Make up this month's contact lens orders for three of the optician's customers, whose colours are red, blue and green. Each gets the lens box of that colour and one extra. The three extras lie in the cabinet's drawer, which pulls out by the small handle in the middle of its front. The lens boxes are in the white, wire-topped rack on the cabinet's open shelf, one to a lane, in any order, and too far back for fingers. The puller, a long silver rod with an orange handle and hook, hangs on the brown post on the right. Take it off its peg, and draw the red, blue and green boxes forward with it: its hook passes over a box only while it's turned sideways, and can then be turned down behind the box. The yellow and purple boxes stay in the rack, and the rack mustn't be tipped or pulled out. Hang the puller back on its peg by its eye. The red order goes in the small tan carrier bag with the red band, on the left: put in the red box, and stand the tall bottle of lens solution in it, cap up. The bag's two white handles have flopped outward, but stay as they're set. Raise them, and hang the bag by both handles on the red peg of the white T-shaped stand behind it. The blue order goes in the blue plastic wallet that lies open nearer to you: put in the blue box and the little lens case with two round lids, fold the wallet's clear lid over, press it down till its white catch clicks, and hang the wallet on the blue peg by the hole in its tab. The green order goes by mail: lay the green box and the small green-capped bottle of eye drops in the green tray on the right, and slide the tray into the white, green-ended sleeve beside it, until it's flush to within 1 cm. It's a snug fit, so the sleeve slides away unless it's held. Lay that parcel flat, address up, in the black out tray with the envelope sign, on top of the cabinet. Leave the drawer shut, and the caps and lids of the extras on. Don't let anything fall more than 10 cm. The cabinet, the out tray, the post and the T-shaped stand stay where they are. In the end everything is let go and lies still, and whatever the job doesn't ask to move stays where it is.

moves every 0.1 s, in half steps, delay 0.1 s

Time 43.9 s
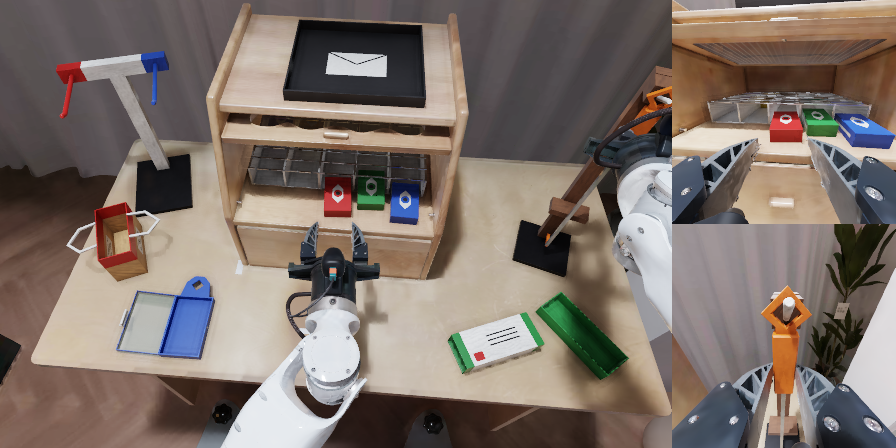C556 R615616371536530588593500463024e610601236 L501659355502512599600499498060e448661232

R502508504
R500510502
R500508500500500498523
R500506500500500500523
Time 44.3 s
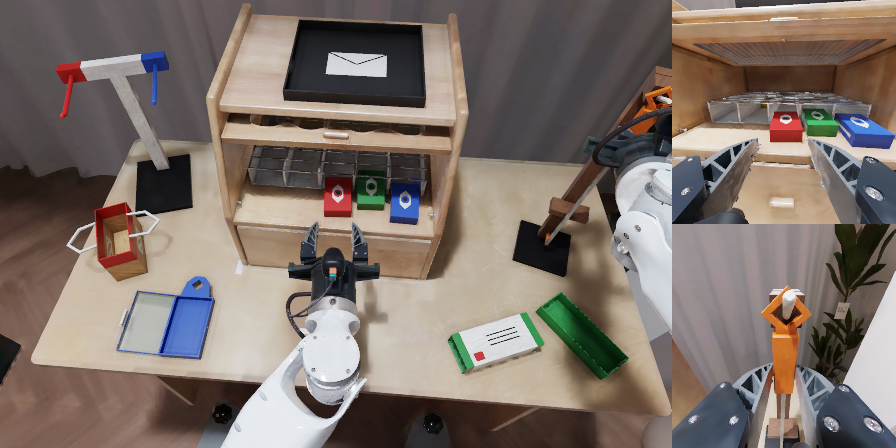C556 R616617372536530588593500463026e610602237 L501659355502512599600499498060e448661232

R500504500500500500518
hold
hold
hold
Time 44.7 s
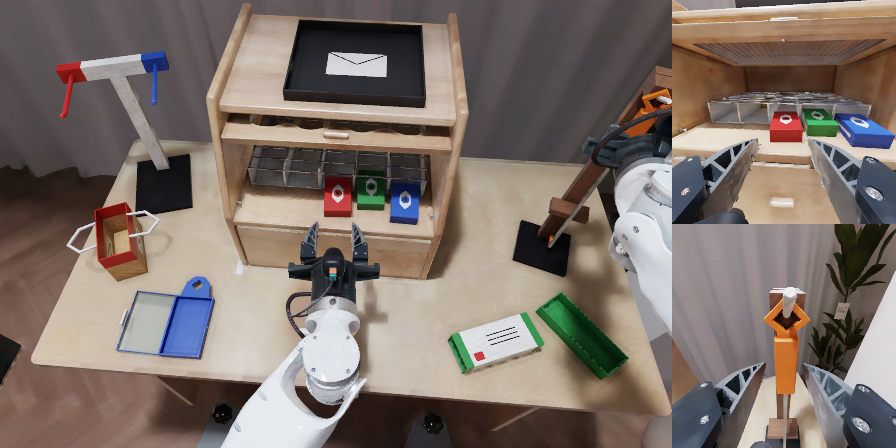C556 R616618372536530589593500462046e610602237 L501659355502512599600499498060e448661232

hold
hold
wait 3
L503502512
L506502522
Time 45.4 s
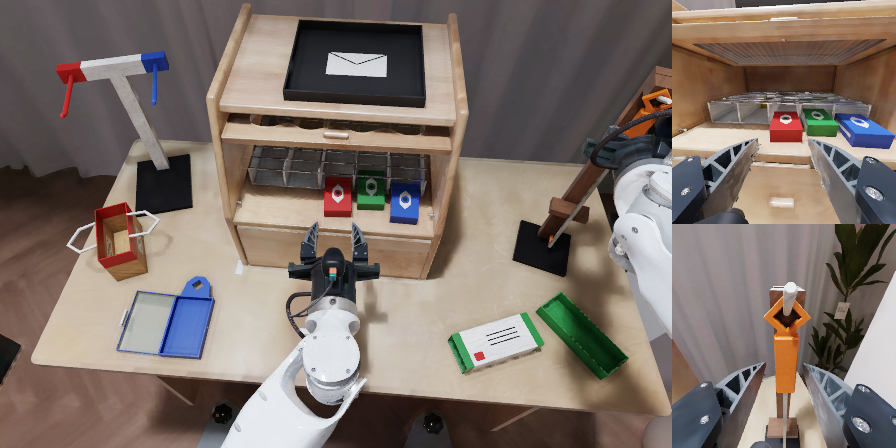C556 R616618372536530588593500463046e610602237 L501659355502512599600499498060e448661233

L504504536
L503508544
L499508546
L499508544
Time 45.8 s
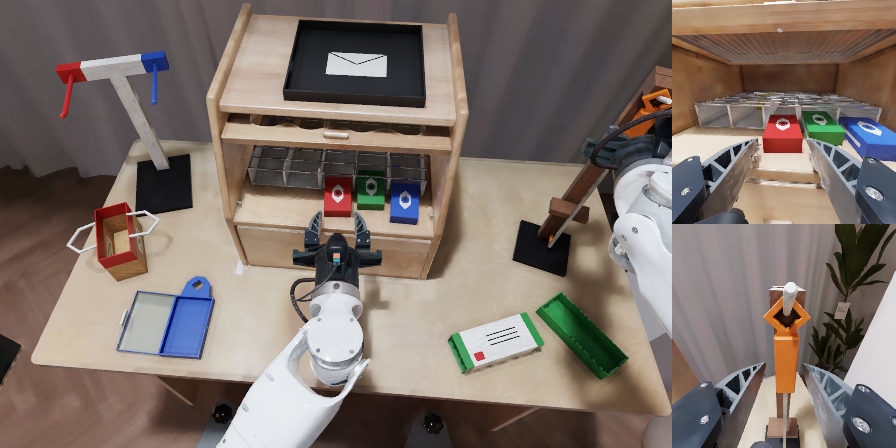C556 R616618372536530588593500463046e610602237 L502659363502511599600499498060e450661238

L498504532
L500504522
L501504510500500500480
L498502504500498500480
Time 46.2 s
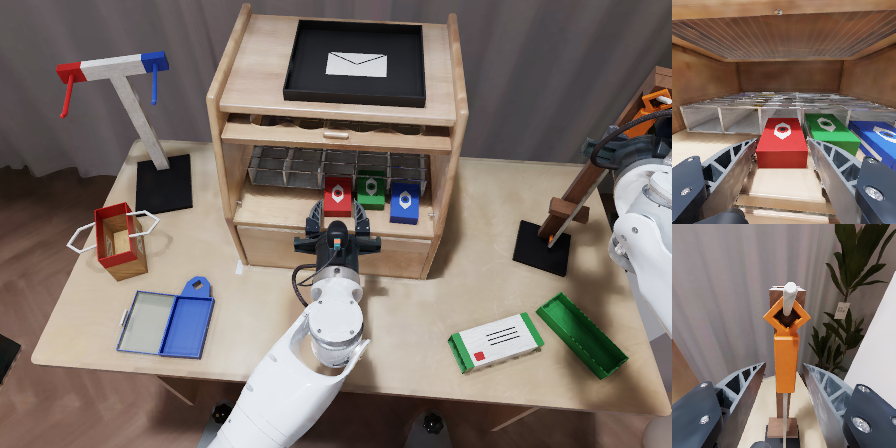C556 R616618372536530588593500463046e610602237 L502660368502511599600499498056e452660243

L498500500500500500489
L498500500500500500491
L498502500500500500491
L498502500500500500491
L498496496
L499490490
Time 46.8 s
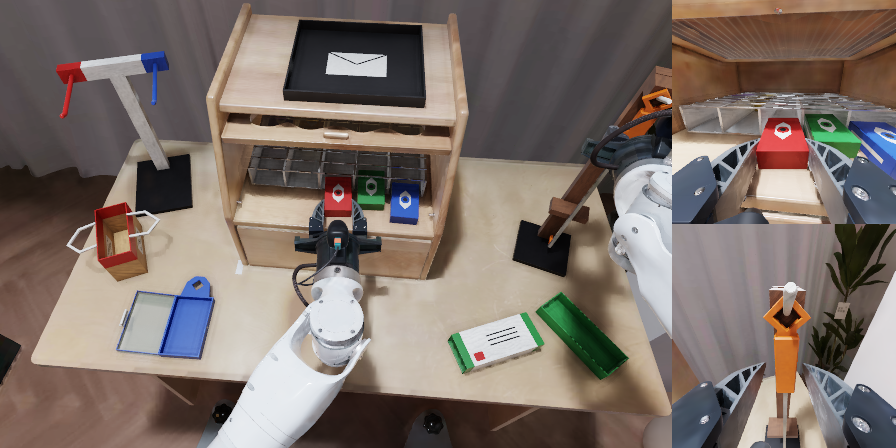C556 R616618372536530588593500463046e610602237 L502660368502511599600499498050e452660243

L500486470
L499488456
L502492466
L502480470500510500490
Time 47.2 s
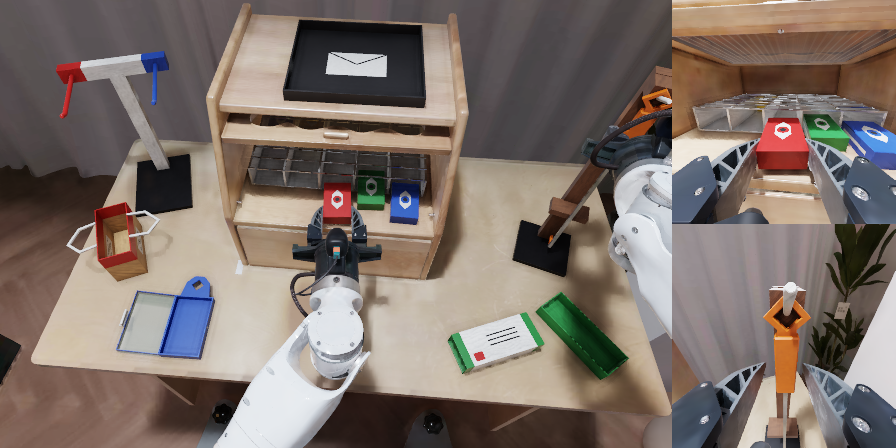C556 R616618372536530588593500463046e610602237 L502658363502511599600499498050e450660239

L501466464500520500490
L500466470502518498490
L501474480502512498490
L501488490
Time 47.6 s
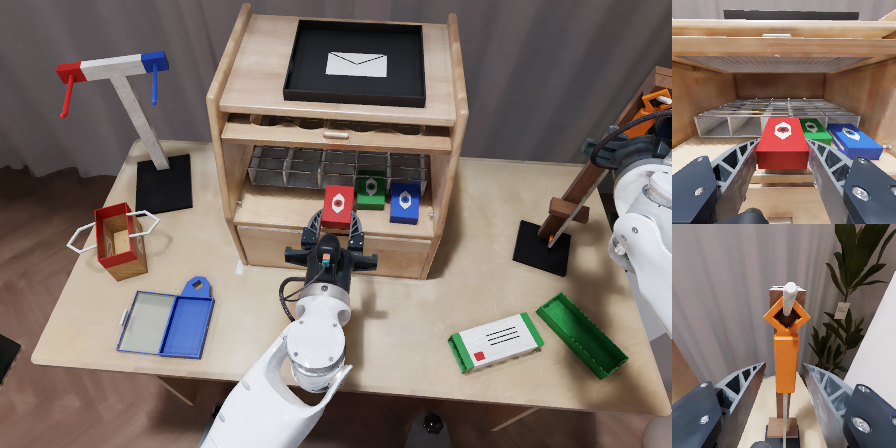C556 R616618372536530588593500463046e610602237 L502653357513511599599499488050e444661235

L502496496
hold
hold
R495496490 L492500497498504504490
R491494481 L479500493497508510490
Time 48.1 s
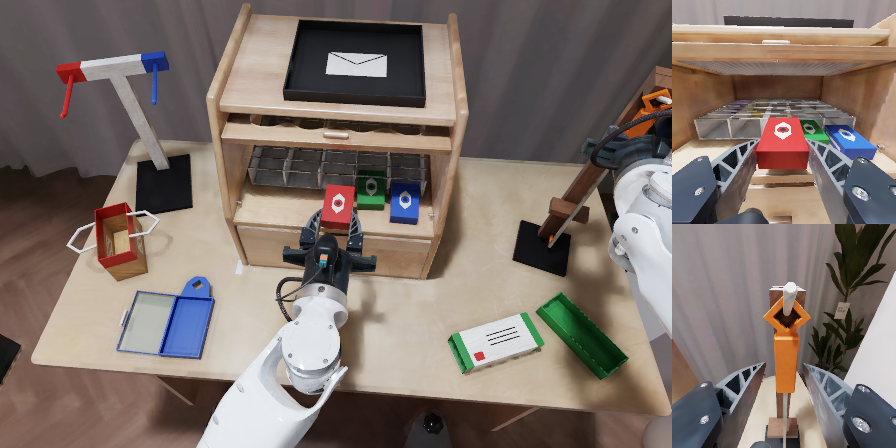C556 R616618371536530588593500462046e610602236 L502652356515511598599500485050e441661234

R481486461 L455496489493514519490
R474480448 L439494484490522523490
R477482457 L429488485492522525490
R480490471 L429486485492522527490
